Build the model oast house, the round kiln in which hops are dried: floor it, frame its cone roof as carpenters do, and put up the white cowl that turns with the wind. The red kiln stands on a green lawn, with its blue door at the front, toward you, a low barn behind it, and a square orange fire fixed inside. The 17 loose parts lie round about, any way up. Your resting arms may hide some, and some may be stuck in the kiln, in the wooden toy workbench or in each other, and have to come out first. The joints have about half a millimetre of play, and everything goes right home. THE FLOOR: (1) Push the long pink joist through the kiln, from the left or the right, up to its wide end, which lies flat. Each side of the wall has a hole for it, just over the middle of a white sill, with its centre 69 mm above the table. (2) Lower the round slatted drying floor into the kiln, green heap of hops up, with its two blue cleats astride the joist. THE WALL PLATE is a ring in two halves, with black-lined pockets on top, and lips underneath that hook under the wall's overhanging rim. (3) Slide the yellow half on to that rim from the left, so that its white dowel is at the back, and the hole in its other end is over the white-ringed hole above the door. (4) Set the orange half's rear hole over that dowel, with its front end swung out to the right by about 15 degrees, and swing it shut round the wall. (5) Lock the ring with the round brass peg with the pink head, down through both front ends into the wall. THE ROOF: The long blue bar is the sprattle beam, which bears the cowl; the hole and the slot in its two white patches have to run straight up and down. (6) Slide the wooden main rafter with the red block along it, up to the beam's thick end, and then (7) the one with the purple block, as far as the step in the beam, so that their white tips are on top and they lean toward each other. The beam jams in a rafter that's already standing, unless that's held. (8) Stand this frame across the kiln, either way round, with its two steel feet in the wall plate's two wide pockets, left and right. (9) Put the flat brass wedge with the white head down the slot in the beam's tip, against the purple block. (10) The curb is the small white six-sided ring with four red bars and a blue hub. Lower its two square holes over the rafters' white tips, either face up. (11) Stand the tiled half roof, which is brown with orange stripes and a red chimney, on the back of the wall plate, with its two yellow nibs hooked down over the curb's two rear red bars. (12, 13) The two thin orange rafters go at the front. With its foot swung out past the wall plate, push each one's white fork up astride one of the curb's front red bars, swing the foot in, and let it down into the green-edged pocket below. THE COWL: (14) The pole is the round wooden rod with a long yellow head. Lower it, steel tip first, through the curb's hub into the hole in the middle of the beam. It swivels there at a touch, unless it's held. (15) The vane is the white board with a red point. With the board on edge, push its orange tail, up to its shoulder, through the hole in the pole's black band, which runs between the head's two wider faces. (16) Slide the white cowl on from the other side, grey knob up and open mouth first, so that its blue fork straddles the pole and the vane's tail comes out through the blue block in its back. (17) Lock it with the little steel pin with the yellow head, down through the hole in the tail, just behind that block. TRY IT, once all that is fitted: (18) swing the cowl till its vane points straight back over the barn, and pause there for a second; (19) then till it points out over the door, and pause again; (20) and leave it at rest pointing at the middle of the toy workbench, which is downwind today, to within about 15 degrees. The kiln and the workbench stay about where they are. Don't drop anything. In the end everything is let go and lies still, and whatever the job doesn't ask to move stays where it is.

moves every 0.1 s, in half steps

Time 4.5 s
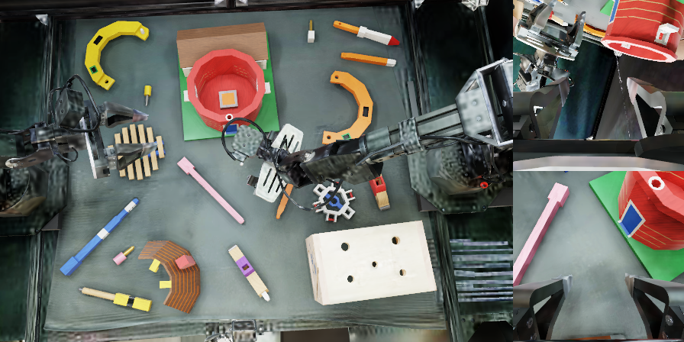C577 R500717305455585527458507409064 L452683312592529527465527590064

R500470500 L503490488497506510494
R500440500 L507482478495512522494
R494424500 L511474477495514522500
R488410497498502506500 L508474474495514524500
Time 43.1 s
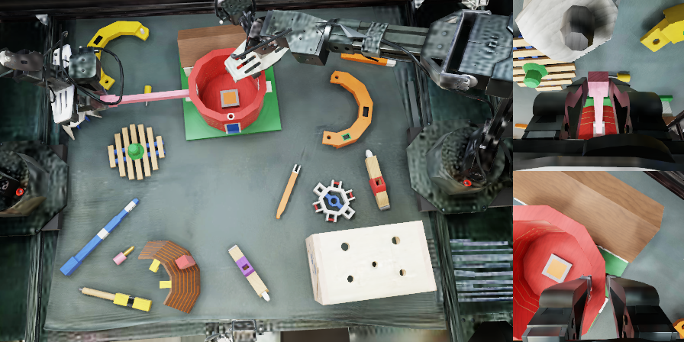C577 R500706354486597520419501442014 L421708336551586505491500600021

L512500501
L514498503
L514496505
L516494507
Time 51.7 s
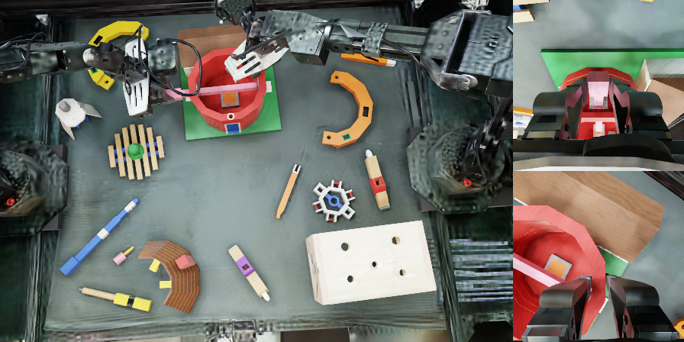C577 R500706354486597520419501442014 L456708340552585505490500599021

L516498503
L516498503
L512498505
L508498502
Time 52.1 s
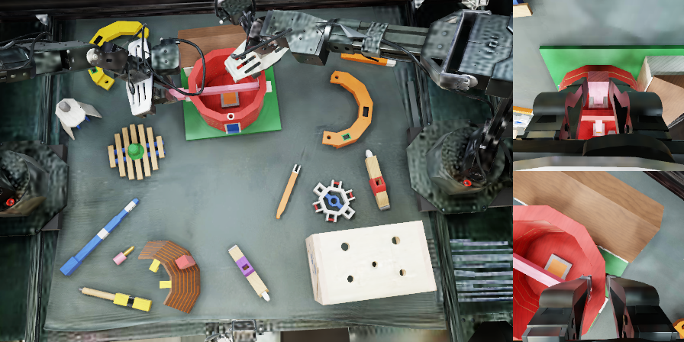C577 R500706354486597520419501442014 L457708340552585505490500599021

L508498502
L506500502
L506498502
L506498502
L506498502
L506498502
L506498502
L506498502
L504498502
L504500502
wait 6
L506498500
L510500501
L514500503
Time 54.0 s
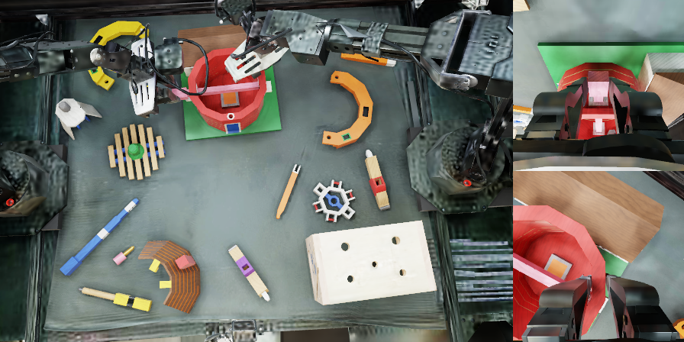C577 R500706354486597520419501442014 L459708340552585505490500599021

L514498503
L512498503
L510498501
R498502500 L510498501
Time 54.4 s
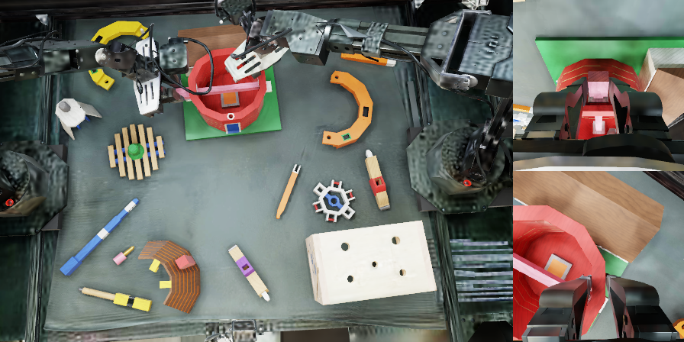C577 R500706354486597520419501442014 L461708341552585505490500599021

R496500500 L512498501
R496500500 L508498500
R496500500 L504498500
R498500500 L500496500
